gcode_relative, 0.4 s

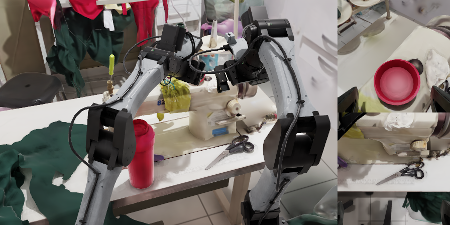R 272 -268 314, 49 1 -87, 1 -100 0, 98. L 445 -206 267, 52 -63 -58, -77 -64 -1, 76. Camera -459 171 888, 74 -25 -63, -32 -95 0

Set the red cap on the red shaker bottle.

T2 G91 G1 X8.2 Y-11.7 Z-8.0 A-0.2 B-0.3 C-0.5 S75.1
